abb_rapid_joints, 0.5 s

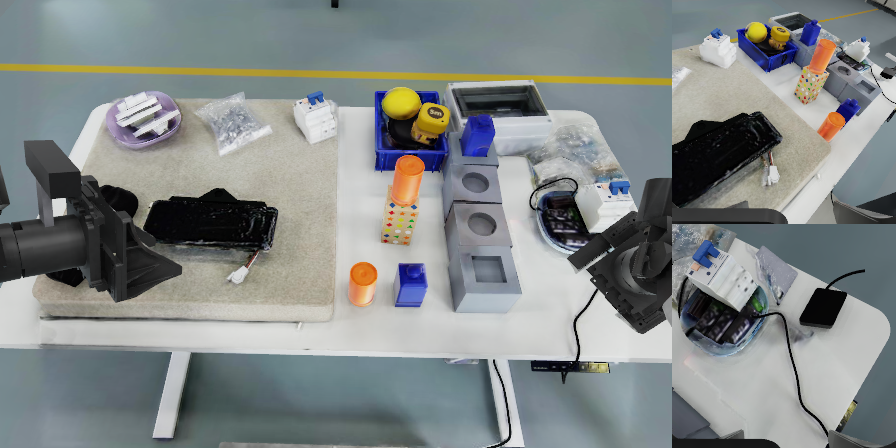R joints -15 95 80 -43 16 36, 375 -375 123, 42 -41 -81, -80 -58 -12, 74. L joints 18 87 83 -53 55 36, 350 234 218, 56 -68 -48, -66 -71 24, 74. Camera 89 -2 687, 57 2 -82, 5 -100 0
T_ROB_R: MoveAbsJ [-15.2,94.8,80.1,-43.0,16.3,36.3], vmax, fine, tool0;
T_ROB_R: g_MoveTo 73.7;
T_ROB_L: MoveAbsJ [18.4,86.5,82.7,-53.1,55.5,35.5], vmax, fine, tool0;
T_ROB_L: g_MoveTo 73.7;

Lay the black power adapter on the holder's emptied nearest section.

T_ROB_R: MoveAbsJ [-25.4,107.3,94.3,-47.4,14.3,40.0], vmax, fine, tool0;
T_ROB_R: g_MoveTo 74.0;
T_ROB_L: g_MoveTo 74.0;
